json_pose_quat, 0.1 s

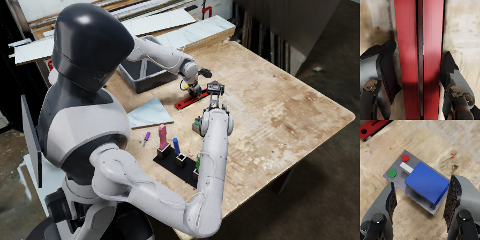R 501 -85 222, 52 67 -53, 79 -61 0, 53. L 621 224 14, 33 3 -94, 9 -100 0, 43. Camera -51 -719 1037, 35 59 -73, 86 -51 0
{"right": {"position": [0.501, -0.085, 0.222], "rotation": [0.213, -0.786, -0.384, -0.435], "gripper": 0.053}, "left": {"position": [0.621, 0.224, 0.014], "rotation": [0.009, -0.984, -0.045, -0.169], "gripper": 0.043}}

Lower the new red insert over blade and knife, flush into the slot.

{"right": {"gripper": 0.052}, "left": {"position": [0.622, 0.224, 0.015], "gripper": 0.062}}
